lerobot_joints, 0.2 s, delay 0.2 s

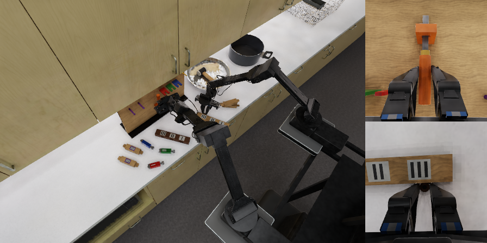R joints 14 59 -16 -155 -53 71, 473 -118 16, -10 32 -94, 96 26 -1, 15. L joints -22 51 -23 44 18 127, 659 76 172, 74 -7 -66, 10 99 1, 18. Camera 85 525 1132, 35 -39 -86, -75 -67 0
{"right_j1.pos": 13.8, "right_j2.pos": 58.8, "right_j3.pos": -16.2, "right_j4.pos": -154.7, "right_j5.pos": -52.8, "right_j6.pos": 71.2, "right_grip.pos": 23, "left_j1.pos": -22.0, "left_j2.pos": 50.9, "left_j3.pos": -22.6, "left_j4.pos": 43.9, "left_j5.pos": 18.1, "left_j6.pos": 127.4, "left_grip.pos": 27}

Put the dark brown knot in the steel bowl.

{"right_j1.pos": 13.8, "right_j2.pos": 58.8, "right_j3.pos": -16.2, "right_j4.pos": -154.7, "right_j5.pos": -52.8, "right_j6.pos": 71.2, "right_grip.pos": 3, "left_j1.pos": -22.0, "left_j2.pos": 53.1, "left_j3.pos": -22.8, "left_j4.pos": 45.4, "left_j5.pos": 17.4, "left_j6.pos": 125.9, "left_grip.pos": 5}
